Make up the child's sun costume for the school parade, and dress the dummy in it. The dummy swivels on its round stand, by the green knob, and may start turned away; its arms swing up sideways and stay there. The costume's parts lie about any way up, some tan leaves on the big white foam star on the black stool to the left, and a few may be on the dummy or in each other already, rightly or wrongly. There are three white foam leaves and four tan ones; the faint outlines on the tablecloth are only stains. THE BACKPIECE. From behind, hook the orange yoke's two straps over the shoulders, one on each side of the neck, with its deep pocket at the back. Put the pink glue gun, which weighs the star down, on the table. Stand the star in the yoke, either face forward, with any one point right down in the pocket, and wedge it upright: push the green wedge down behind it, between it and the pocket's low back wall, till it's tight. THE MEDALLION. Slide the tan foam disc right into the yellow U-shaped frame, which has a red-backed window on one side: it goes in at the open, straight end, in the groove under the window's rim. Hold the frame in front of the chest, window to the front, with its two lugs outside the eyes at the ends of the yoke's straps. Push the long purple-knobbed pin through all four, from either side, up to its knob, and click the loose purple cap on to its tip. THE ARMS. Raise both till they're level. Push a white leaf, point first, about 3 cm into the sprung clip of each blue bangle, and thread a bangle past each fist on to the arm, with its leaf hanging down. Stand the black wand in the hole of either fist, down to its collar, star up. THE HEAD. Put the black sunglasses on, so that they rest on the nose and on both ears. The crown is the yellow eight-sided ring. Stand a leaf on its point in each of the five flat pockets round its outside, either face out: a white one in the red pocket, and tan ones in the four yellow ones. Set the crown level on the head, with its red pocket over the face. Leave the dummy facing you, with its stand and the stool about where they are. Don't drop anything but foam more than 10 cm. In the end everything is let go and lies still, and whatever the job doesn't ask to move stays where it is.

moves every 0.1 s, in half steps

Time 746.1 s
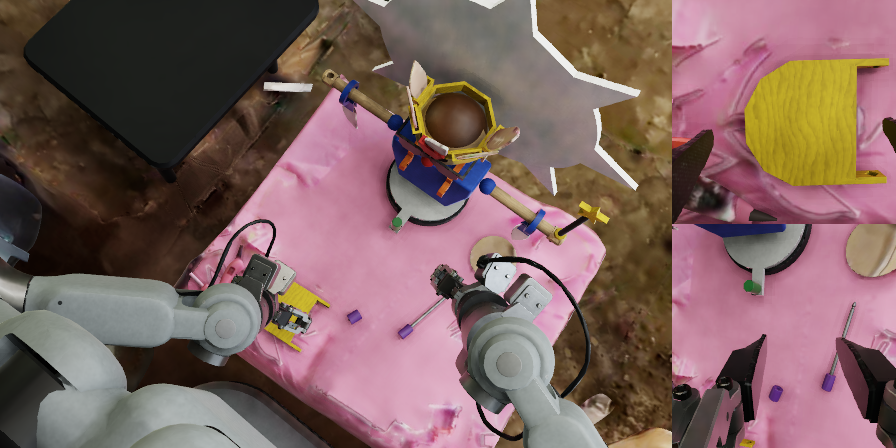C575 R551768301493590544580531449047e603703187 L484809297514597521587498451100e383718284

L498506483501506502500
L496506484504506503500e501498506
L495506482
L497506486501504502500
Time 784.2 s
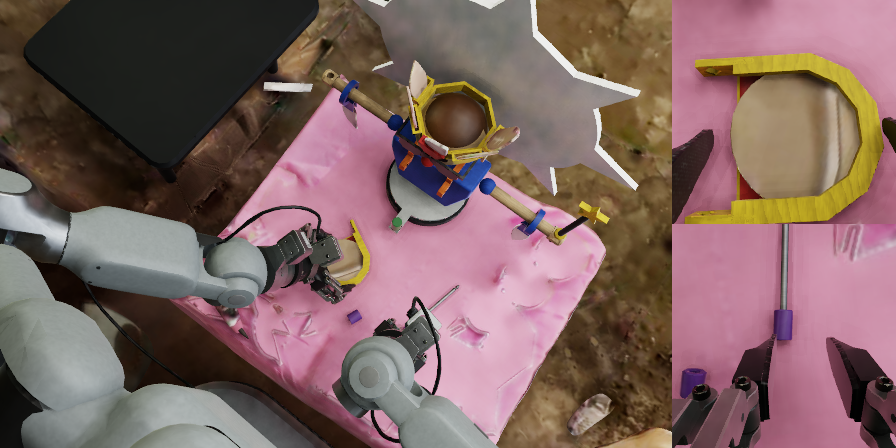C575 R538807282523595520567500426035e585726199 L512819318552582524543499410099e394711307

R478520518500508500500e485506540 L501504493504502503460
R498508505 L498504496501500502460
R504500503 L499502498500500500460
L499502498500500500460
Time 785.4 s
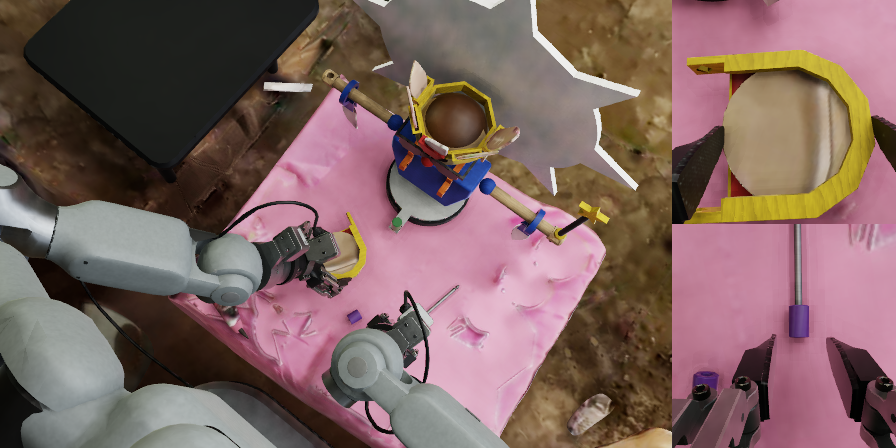C575 R537809283523595519565500424035e586724206 L511812319551582525543501410088e391706308

L497480511e488490495
L497484506
Re513478525 L497486506
Re516472530 L495488507
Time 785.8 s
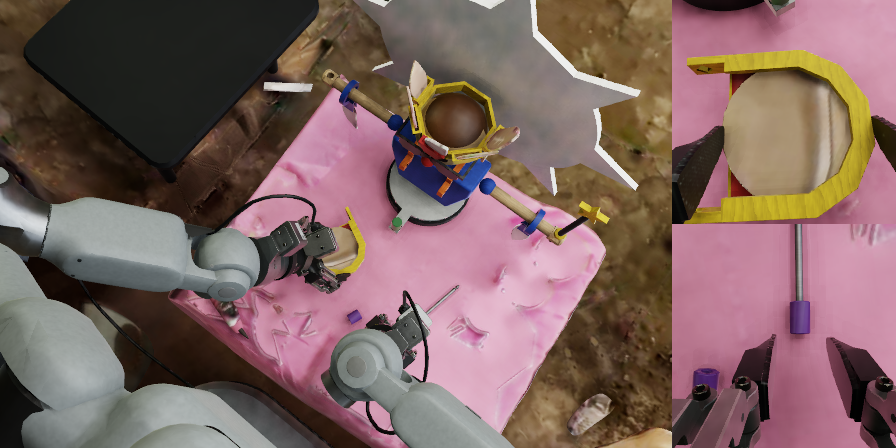C575 R536809283523595519565500424035e587722208 L510809320551582525543501410088e389705307

R505498504 L495488507
L496486509
L498490505
Re509482518 L500494504
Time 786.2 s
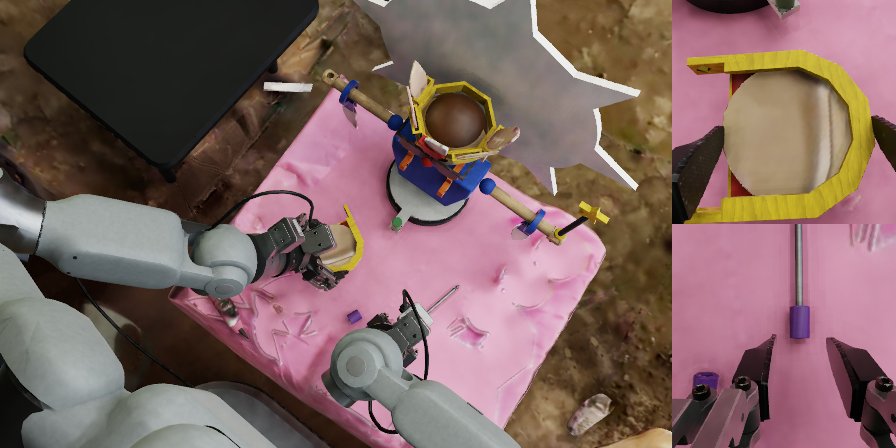C575 R536809283523595519565500424035e588720210 L509807321551582525543501410088e389703308

Re509482518 L502496504
R505498504 L500498504
L500498504
L500498504
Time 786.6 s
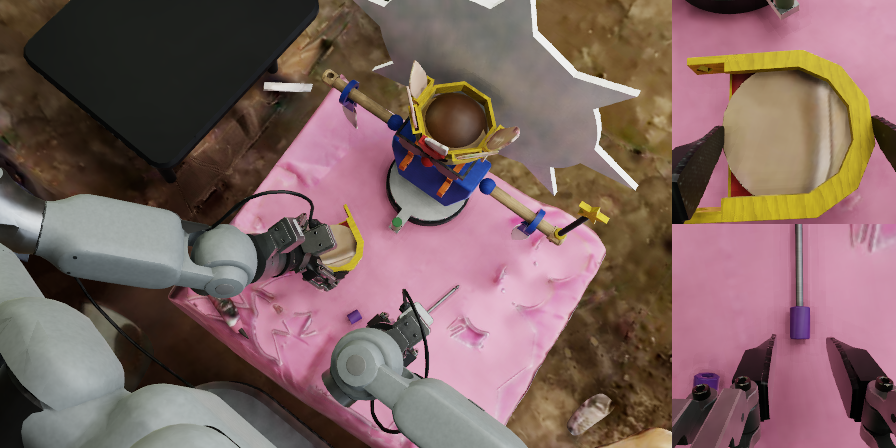C575 R537809283523595520565500424035e589718212 L509807321551582525543501410088e389703308

L500498504
L500498504
L499498503
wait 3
R504522500500498500500
R510544502
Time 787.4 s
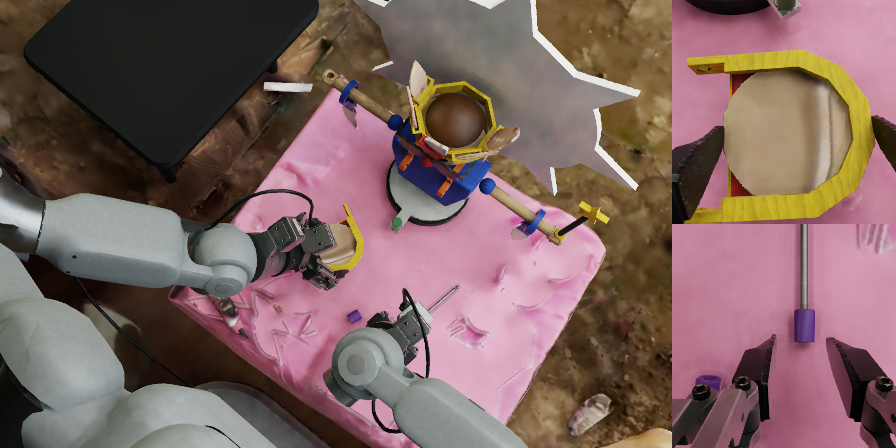C575 R537811284523595521566500425035e589718212 L509807321552582525543501410088e388703308

R513550500
R511546499e495502507
R504526500497500499464e498496510
R506508499499498498464
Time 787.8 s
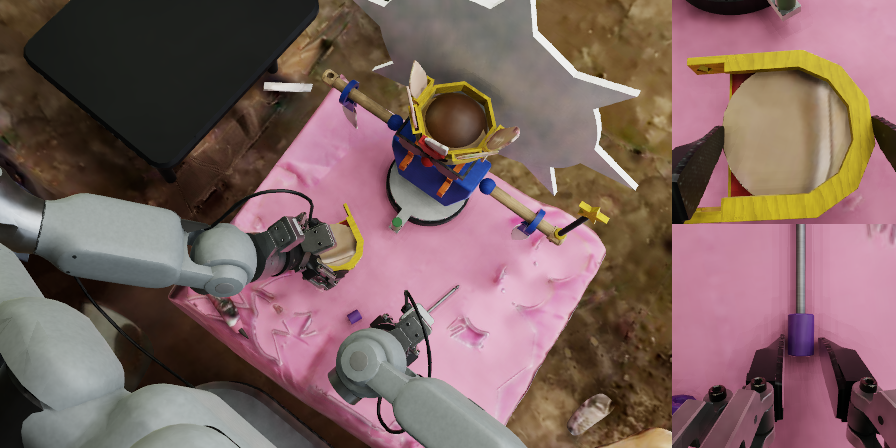C575 R538818284523595519566499425020e588719213 L509807321552582525543501410088e388703308

R504498503500500500476
R502500499500500500485
R502500499500500500485
R502500499500500500485
R502482499
R502464499
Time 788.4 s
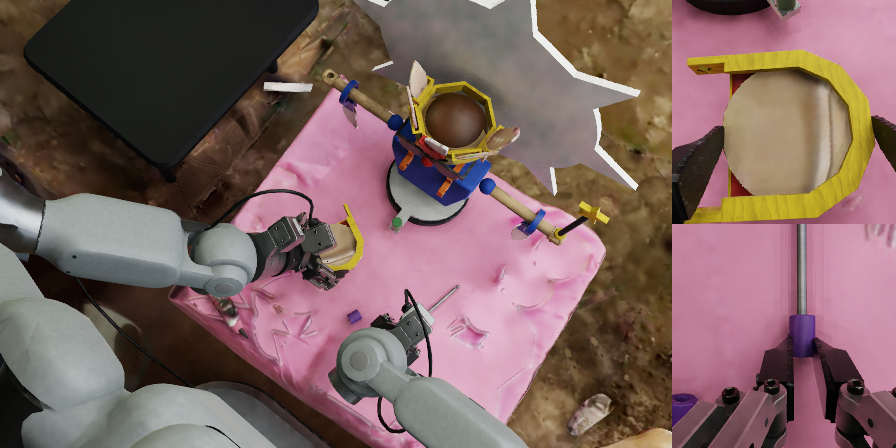C575 R538816284523595519566499425015e589718213 L509807321552582525543501410088e388703308

R501452502
R501452502
R501470502e514476513
R501488502e508482511
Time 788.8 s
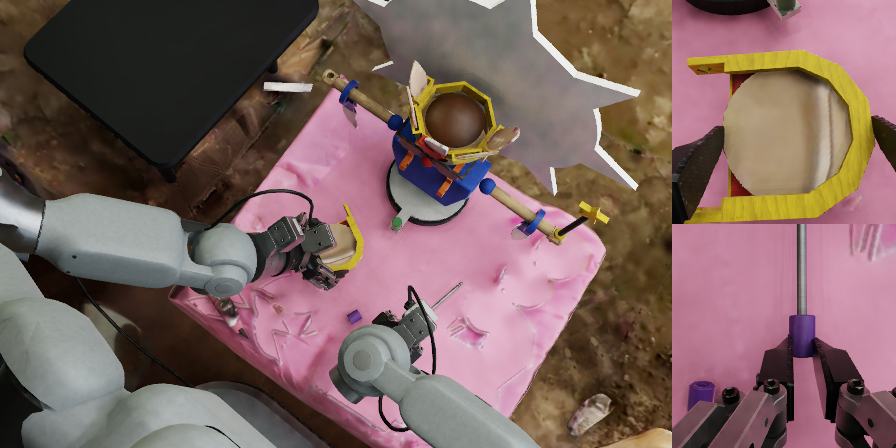C575 R539810284523595519566499425015e591715214 L509807321552582525543501410088e388703308

hold
hold
hold
R508490507504486491490
R521482514508472485490
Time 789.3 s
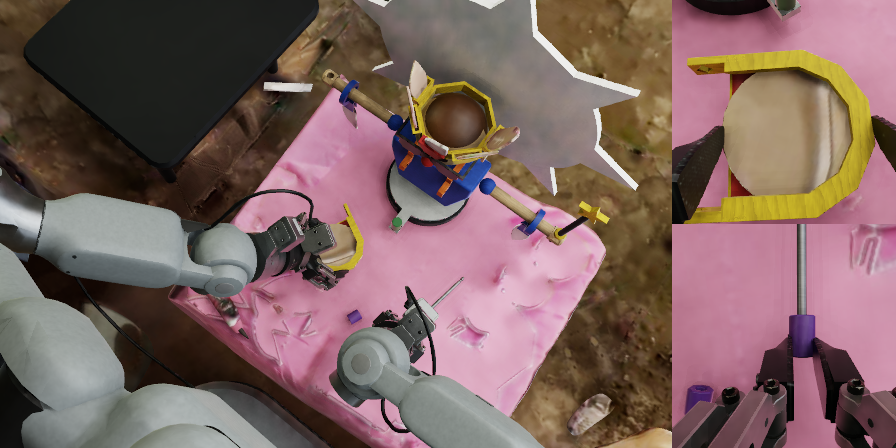C575 R540808285525594523571498430015e592712215 L509807321552582525543501410088e388703308

R525478514507466483490
R531478511508468480490e523458513
R529478512508468480490e521456514
R529478512508466480490
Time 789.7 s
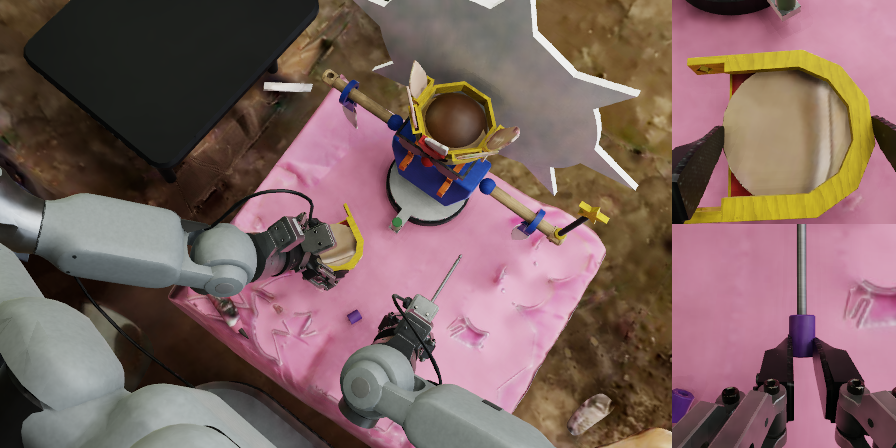C575 R545804289531588535585491448015e596705217 L509807321552582525543501410088e388703308

R529478512508466480490
R528480510506466481490
R528480510506468481490
R531480511508468480490
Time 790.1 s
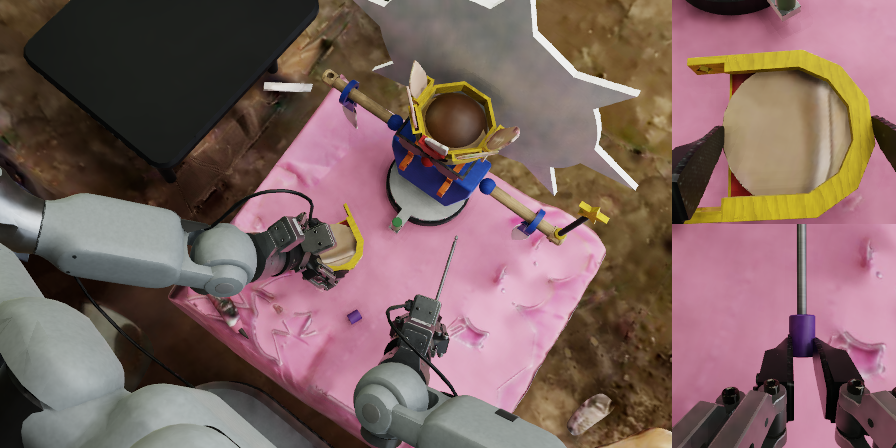C575 R550799292532582548593481470015e600698217 L509807321552582525543501410088e388703308

R527482508508468480490
R527482508508468480490
R525484509506468481490 L505496504513510500490
R527484508506468481490 L510492506525518500490
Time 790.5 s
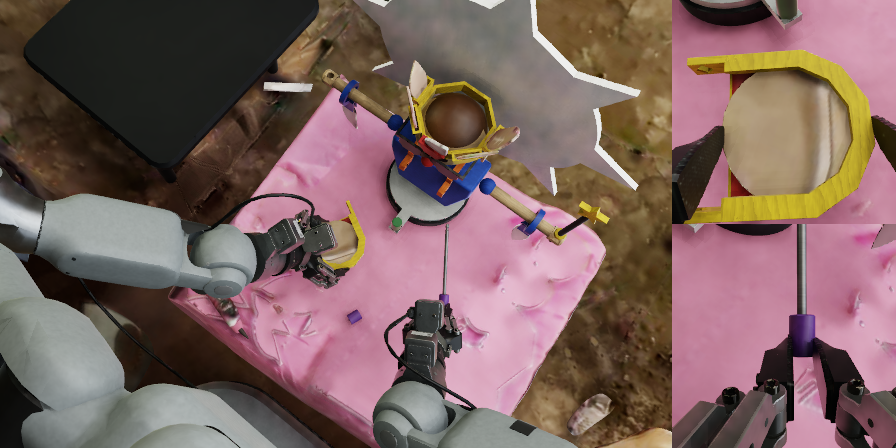C575 R554796295530575559595471488015e603692216 L510806322553581527541504409088e388703308

R527484508508468480490e518470475 L510494502530520500490
R526486507508468480490e517474473 L512494501529522499490
R522488504506468481490 L512494498529522499490
R523486506508468480490 L513494502529522499490
